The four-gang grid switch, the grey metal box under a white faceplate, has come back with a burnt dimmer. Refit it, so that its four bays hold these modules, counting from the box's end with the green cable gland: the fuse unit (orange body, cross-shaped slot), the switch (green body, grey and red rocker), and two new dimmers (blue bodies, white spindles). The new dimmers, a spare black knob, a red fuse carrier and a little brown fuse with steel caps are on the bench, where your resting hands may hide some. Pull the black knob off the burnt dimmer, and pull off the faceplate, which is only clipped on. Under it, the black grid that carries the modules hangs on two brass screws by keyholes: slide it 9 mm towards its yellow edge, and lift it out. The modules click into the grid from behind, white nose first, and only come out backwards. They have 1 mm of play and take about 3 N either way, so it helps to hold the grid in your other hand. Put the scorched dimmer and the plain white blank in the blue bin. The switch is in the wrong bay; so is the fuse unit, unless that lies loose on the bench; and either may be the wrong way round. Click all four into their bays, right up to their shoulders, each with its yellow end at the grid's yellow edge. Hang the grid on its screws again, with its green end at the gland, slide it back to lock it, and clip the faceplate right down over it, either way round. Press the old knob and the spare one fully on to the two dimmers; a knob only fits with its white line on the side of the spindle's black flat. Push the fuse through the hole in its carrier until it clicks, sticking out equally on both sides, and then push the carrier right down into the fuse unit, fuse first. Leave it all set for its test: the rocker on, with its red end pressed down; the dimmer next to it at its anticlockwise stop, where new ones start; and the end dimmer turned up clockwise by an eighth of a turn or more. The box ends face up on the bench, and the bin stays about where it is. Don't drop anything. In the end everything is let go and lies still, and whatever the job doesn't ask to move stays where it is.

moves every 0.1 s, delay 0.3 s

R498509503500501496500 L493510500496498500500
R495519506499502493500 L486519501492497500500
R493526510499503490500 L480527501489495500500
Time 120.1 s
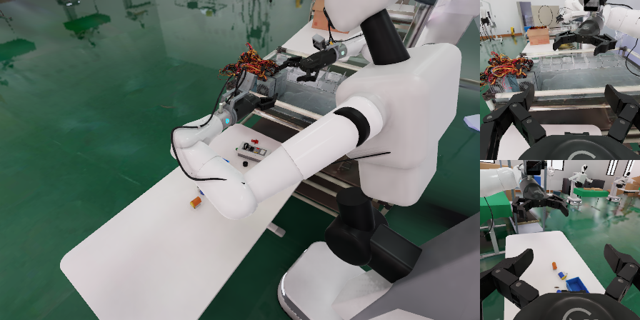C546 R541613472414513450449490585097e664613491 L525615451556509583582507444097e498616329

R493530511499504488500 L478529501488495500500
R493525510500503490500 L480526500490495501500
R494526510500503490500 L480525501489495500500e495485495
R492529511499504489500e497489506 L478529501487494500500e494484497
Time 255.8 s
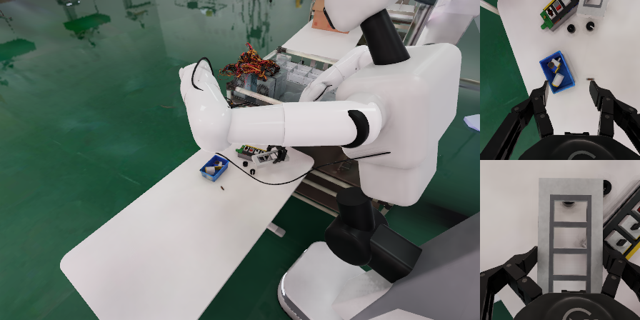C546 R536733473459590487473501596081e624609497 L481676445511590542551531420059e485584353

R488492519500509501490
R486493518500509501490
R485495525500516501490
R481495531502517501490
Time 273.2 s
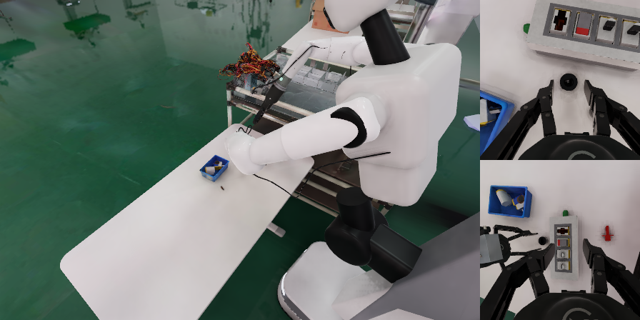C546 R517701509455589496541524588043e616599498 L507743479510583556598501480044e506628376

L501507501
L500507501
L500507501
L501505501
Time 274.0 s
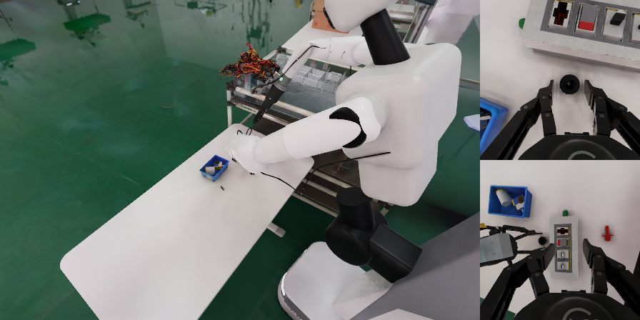C546 R517701509455589496541524588043e616599498 L507748480510583555598501481034e510631380

L496500499500500500486
L498500500500500500486
L501498502
L501499501
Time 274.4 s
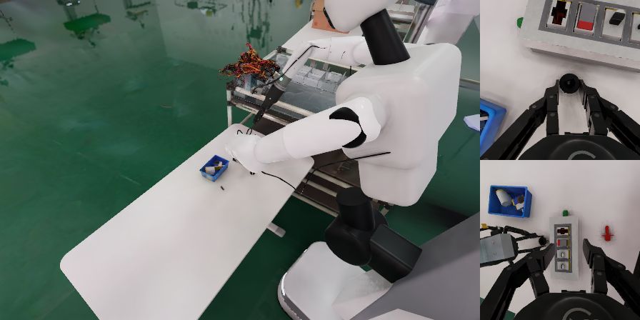C546 R517701509455589496541524588043e616599498 L507748480510583555598501480028e511631381

hold
hold
hold
hold
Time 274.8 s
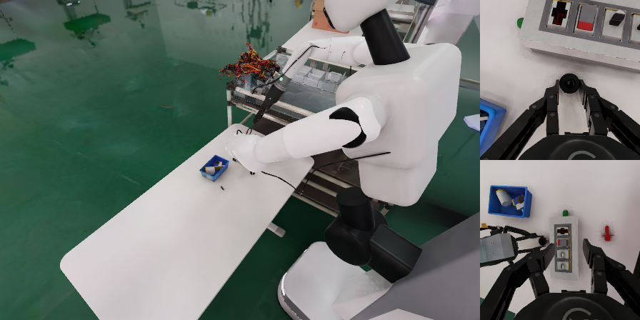C546 R517701509455589496541524588043e616599498 L507748480510583555598501480028e511631381

hold
L499491500
L499482500
R500499498499501500500 L498478500501500501490
R500497496498502501500 L499480498502499500490
R501490489493504504500 L500480495506497497490
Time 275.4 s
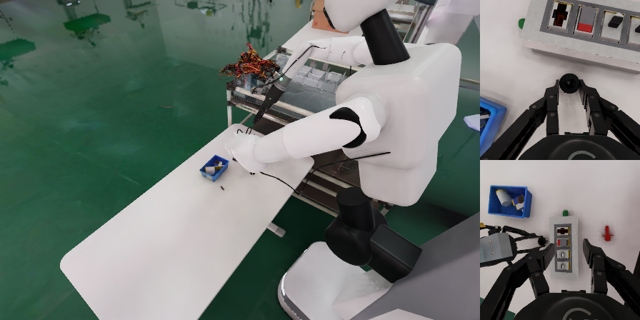C546 R517701509455589496541524588043e616599498 L507745481511583555598500482028e509630379

R502485483488507506500 L500477494509494494490
R504483482485509507500 L501476489510492492490
R504482480484508507500 L502473489510492491490
R505481479483508506500 L502471488511492490490
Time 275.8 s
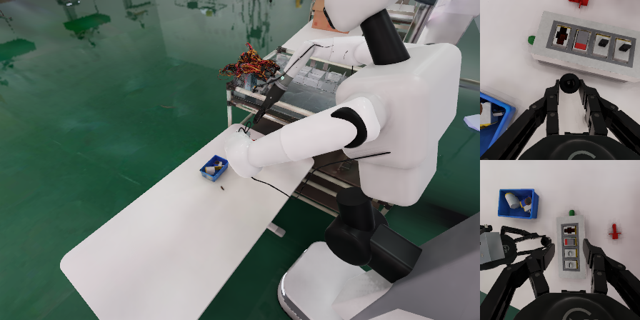C546 R517697506451587492544532584043e619600499 L507735481511578561599498485028e504627370

R505480478483508505500 L503469487511491490490
R505479478483508505500 L504469485510491489490
R506479478483507505500 L504468486511493489490
R507480478482507504500 L503466485511493488490
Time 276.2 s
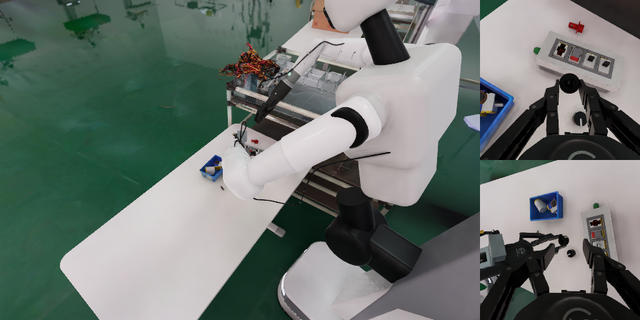C546 R518689497442579479549555568043e629602500 L508723477512566574599487495028e503630352

R506480478482507503500 L507467484510493487490
R505480478482506503500 L507465484511494487490
R505480477482505503500 L507464484511495487490
R505482479482505502500 L506466484510495487490
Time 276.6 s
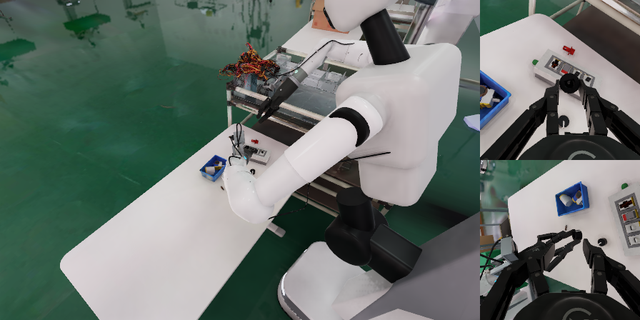C546 R520680487434567467551572547043e637605500 L509709472513551585596473502028e509633336

R504483481483504502500 L507467484510496488490
R503488487488502501500 L507477489507498492490
R502489486488502501500 L505478489506498492490
R501485483485503502500 L505470487508497490490
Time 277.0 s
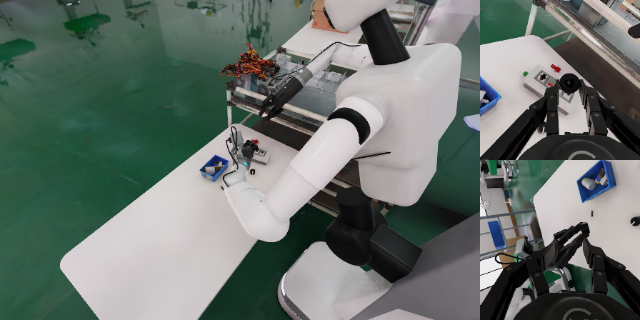C546 R521671478429555456550583523043e642608498 L510694465514535593590457503028e517636325

R502489485488502501500 L505477489507498492490
R501490486488501500500 L506477489507499492490
R500486484485502501500 L506471487509499489490
R500489485488501500500 L506477490507499491490
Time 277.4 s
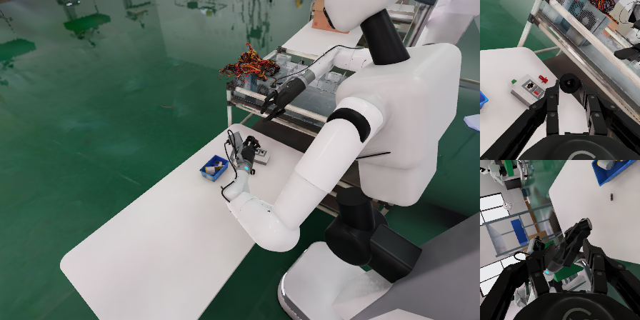C546 R522665472426545449549587506043e643611497 L512684461513523596584446501028e522637319

R500490485488500500500 L506476490507499491490
R499486483485501501500 L507469487509499490490
R499491485487501500500 L506477490507500492490
R499492485487500500500 L506477490507500491490
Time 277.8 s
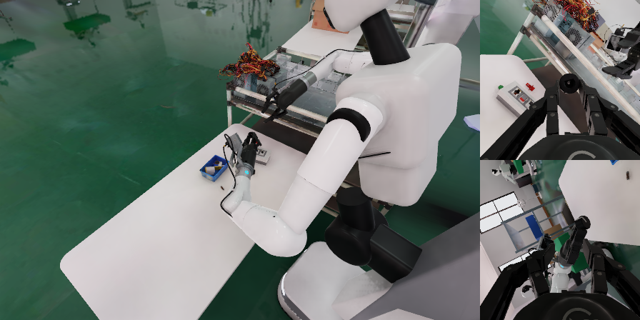C546 R523660467425535443549587489043e643614496 L513673456514511598577437496028e526638316

R497488483485499500500 L505470488509500489490
R498492485488499500500 L505476490507500492490
R496493487489499500500 L504481492506500493490
R497494489489499500500 L505481492506501493490
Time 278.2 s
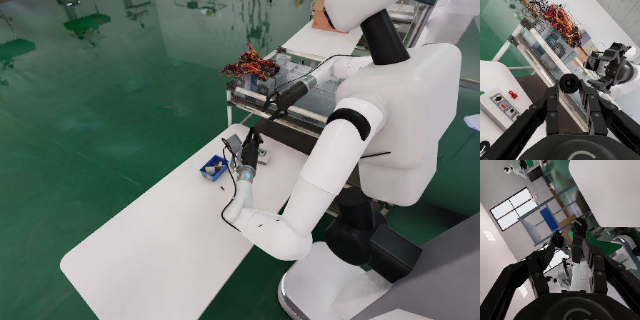C546 R522655460425522438549582470043e640618494 L515661451514496599567427488028e529638314

R497493488490499500500 L505482493506501493490
R497494490492499500500 L503485494505500494490
R498497494495500500500 L503490496503500496490
R496498493497500500500 L503493497502501497490
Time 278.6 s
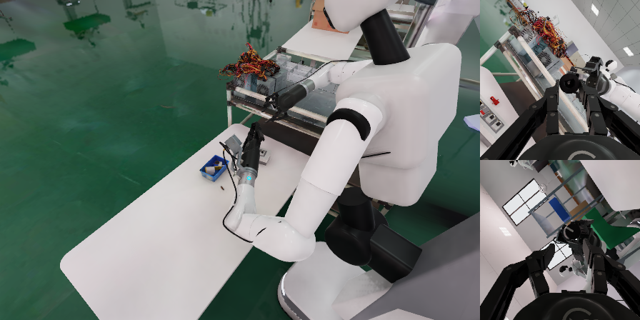C546 R522653456426514435549578460043e636621492 L516654448513488598561423482028e531639314

R495498493497500500500e497499500 L503494498
R495498493497500500500e495499501 L502494498502500498490
R496499494497499499500 L502494498
R496499494497499500500 L503494498502501498490
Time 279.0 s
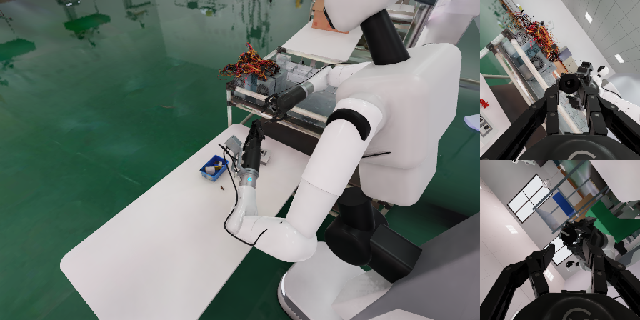C546 R521651452426509433549574455043e634623491 L516650446513483598557421479028e532640314

R495498492497500500500 L503494498502501498490
R497499494 L502496499
L503498500
R499501502 L502499500
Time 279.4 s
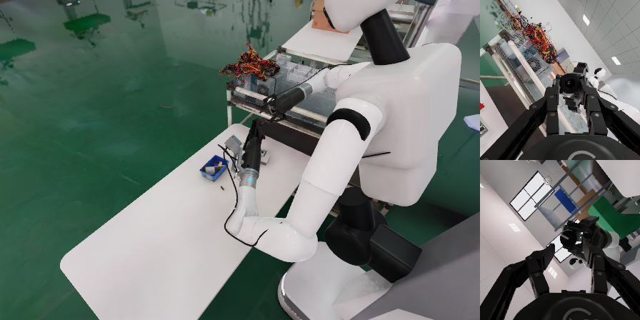C546 R519650450427506432550572452043e632623491 L516648446513481597555420477028e532640314

L502499500
L502499500
L502499500
L502500500
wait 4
R495499496
R491498492
R492497490499499501500
R495499494
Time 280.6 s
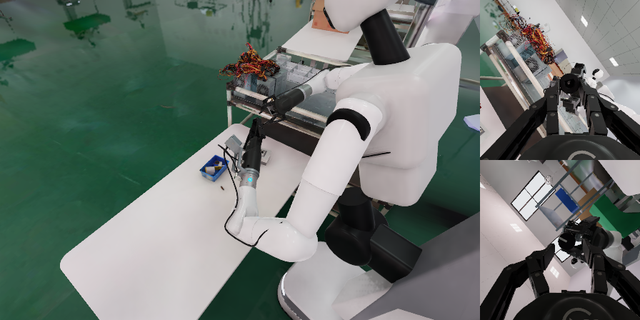C546 R518650450426506433550572452043e633624490 L517648446513480597555420476028e532640314

R496499494
R497498493
R497499494
R497500495
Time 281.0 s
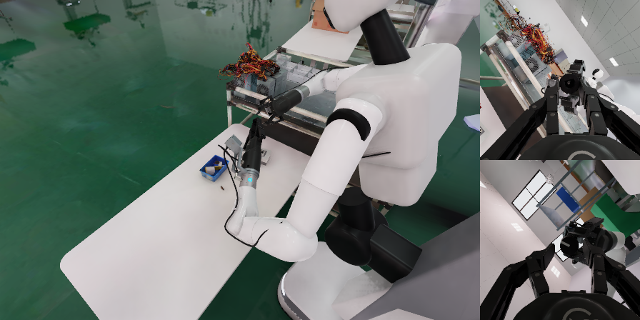C546 R515650447426505433550572451043e631624490 L517648446513480597555420476028e532640314

R497500494
R498500494
R500501497501500500470
R501501500501500500470
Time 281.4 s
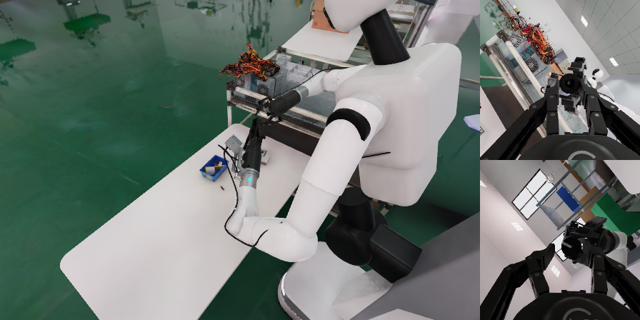C546 R513649445426505432549572451043e631625489 L517648446513480597555420476028e532640314

R501501501500500500481
R500500502500500500485
R500499501500500500485
R500499501500500500485
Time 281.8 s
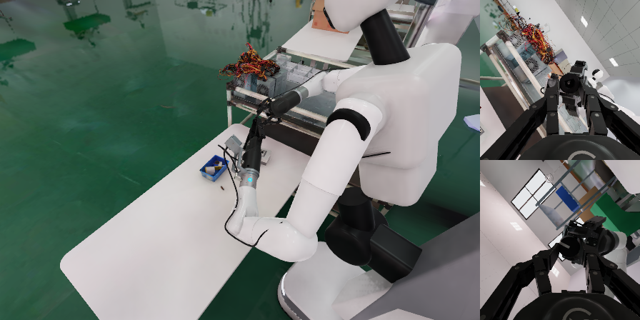C546 R513649444427505432550572452029e632625489 L517648446513480597555420476028e532640315

hold
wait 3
L500500500500500500516
L500500500500500500516
L500500500500500500512
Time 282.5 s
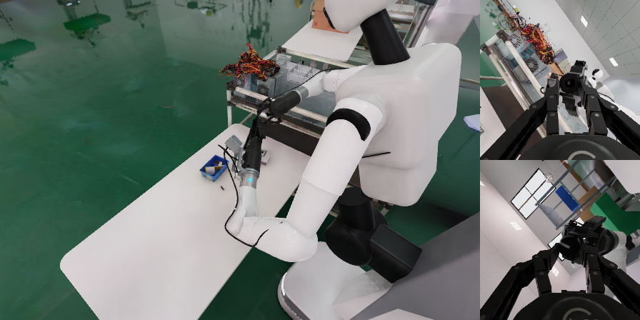C546 R514649443427505432550572452029e632625489 L517648446513480597555420476028e532640315

hold
hold
hold
hold
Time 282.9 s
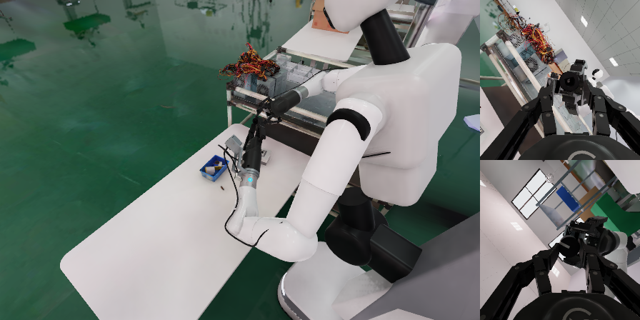C546 R513649444427505432549572452029e632625489 L517648446513480597555420476042e532640314

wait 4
R506502508 L496500490
R511503515 L492500480
R508509517505500500490 L488505483497499500500
R505514513511500500490 L489509491494499500500
R504522513516499500490 L488514496491499500500
R505527517519499501490 L485517498489499500500
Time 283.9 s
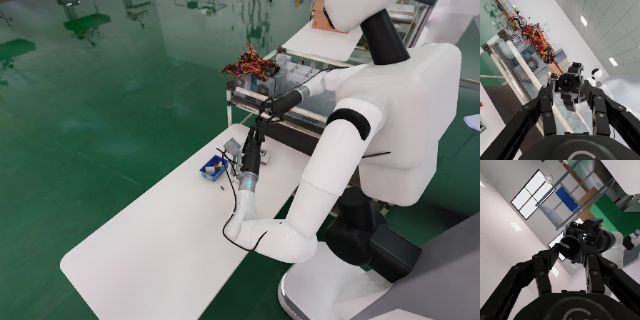C546 R516651448427506432550573453029e631624490 L515648441513481597554419477042e531638313

R504528518519498501490 L484520498488500501500
R505529517519498500490 L484522498488500502500
R504529518519497500490 L485524500488500502500
R505529518519496501490 L484523501488501503500
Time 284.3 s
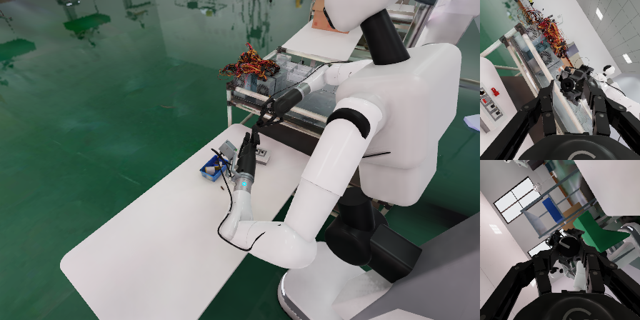C546 R519661454428522434549584475029e632620493 L509655439512496599554417490042e528631307

R504528518518496500490 L483524501488501503500
R505528517518495500490 L482524501488501504500
R505527518519495501490 L483525501488501504500
R505527518519495500490 L482524501488501504500
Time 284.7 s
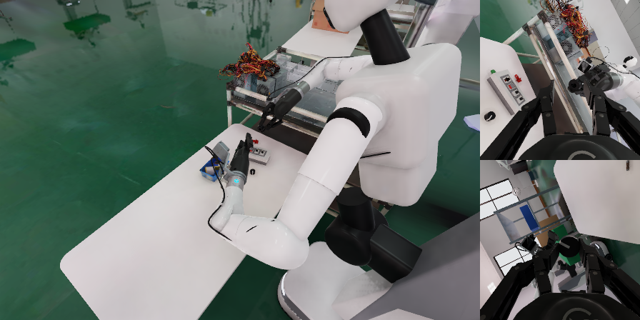C546 R520672460431537438549587498029e632616495 L504664439513511599556417502042e522625305

R505527517518494500490 L482525502488501505500
R505527518518493500490 L481525502488502505500
R504527516518492500490 L482524502488502505500
R503526515518492500490 L480525501487501506500
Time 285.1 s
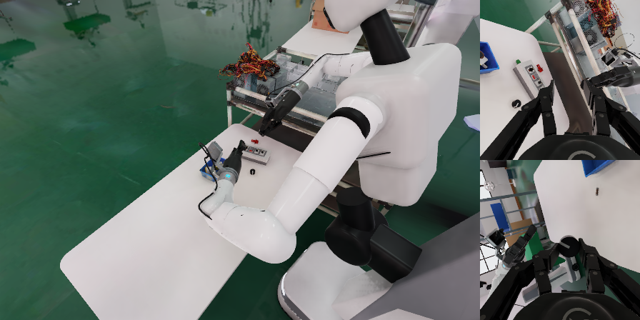C546 R523683467435552445547585525029e632613496 L498675440513529595559421516042e514619307

R503525515517492500490 L482524502487502507500
R504525515517491500490 L482523502488502507500
R503525515517491499490 L482523502488502507500
R503524513517490499490 L483523502487502507500
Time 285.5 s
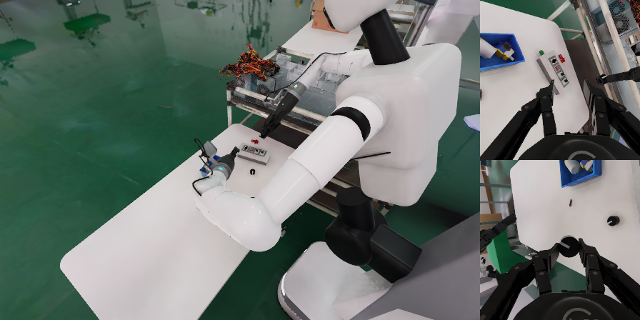C546 R525695474441566453542575551029e630611497 L491687440513547587564429529042e507614312

R502523513516489499490 L485521503487502507500
R502522513516489499490 L487520504487503508500
R501522512516490498490 L488519503487503508500
R501521511516489498490 L488517504488503508500
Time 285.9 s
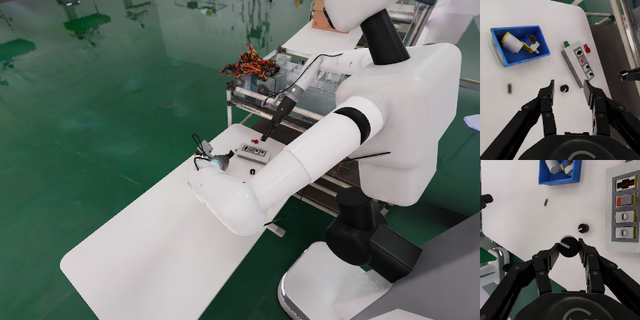C546 R527705480448577463534559573029e628610497 L484697440510564576570441541042e500610319

R501520510515488498490 L491518502487503508500
R500520510515488497490 L492517502486503508500
R500519509515487497490 L494515502486503508500
R498517507515487497490 L495513502486502508500
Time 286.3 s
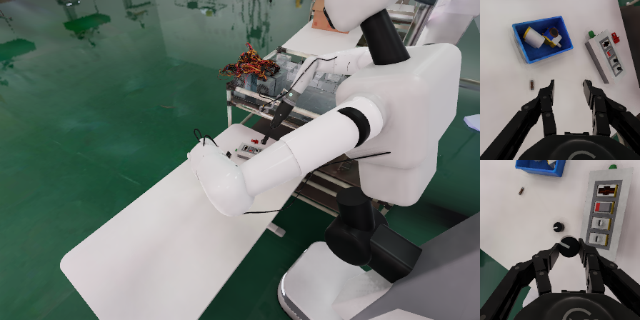C546 R529716486456586475521537590029e623609497 L479707440504580560576458551042e493607331

R499517507514487496490 L497512500486502508500
R498515505513487496490 L498509501487502508500
R497508503508492498490 L499505501491502505500
R497507501507493498490 L501503501492502505500
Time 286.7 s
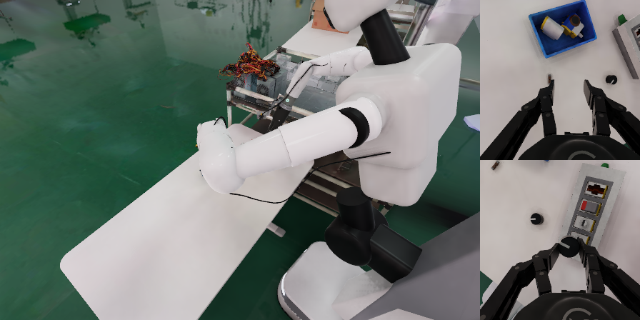C546 R530723489464592485508519598029e618609496 L477713439497590544579475556042e490606343

R498508503508492497490 L499504498491500505500
R497507500507492497490 L502502501492501504500
R497506500504495498490 L500500501495500503500
R499507501503497499490 L500500501498500502500e502504509
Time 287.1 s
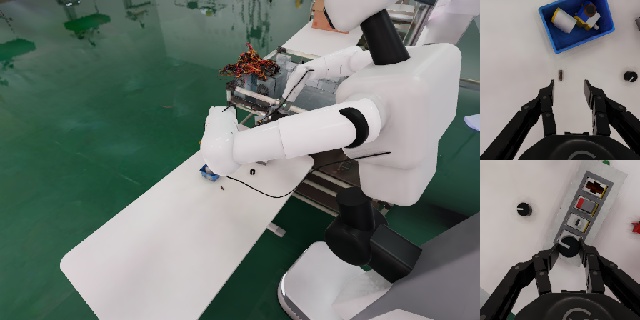C546 R530728491470595494495504600029e612608494 L477717438489595528581492558042e489605357

R500508501 L501500501498501501500e502504506
R500508499501498499490 L502501500
R499505500
R499502499
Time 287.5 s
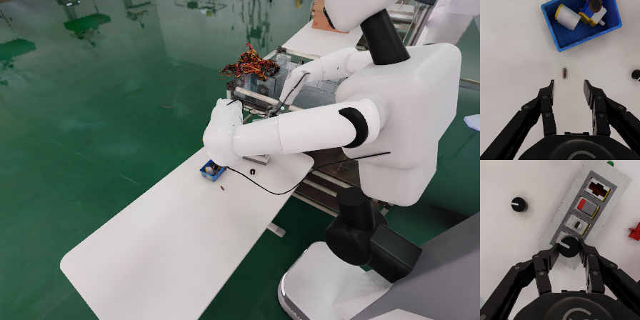C546 R529731491472596497490500599029e608609492 L476717438487596523581498558042e490605363

hold
hold
hold
R501501499500501501490
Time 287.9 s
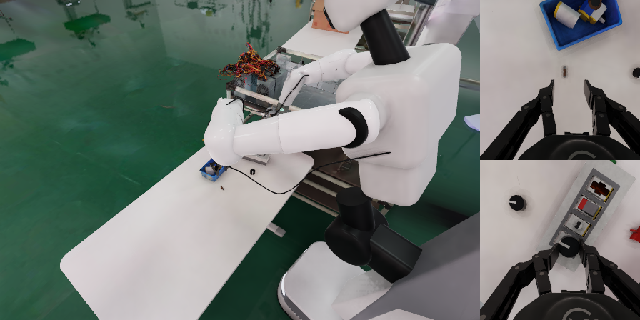C546 R529732491473596498488499599029e607610491 L477717438487597522582498558042e490605364

R501502499498502501490
R502503501
R500502502
R499502500
R498502500
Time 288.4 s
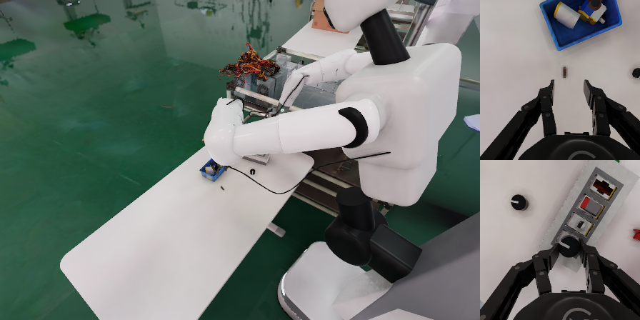C546 R530733491472596496490501599029e608610491 L477717438487597522582498558042e490605364

R497502499
R498502498
R499503498
R498503499
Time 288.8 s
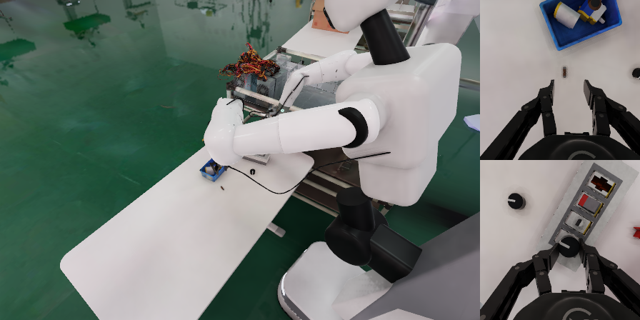C546 R530734492472596497490501599029e608611491 L477717438487597522582498558042e490605364

R499505499
R499506499
R499506500
R499506500
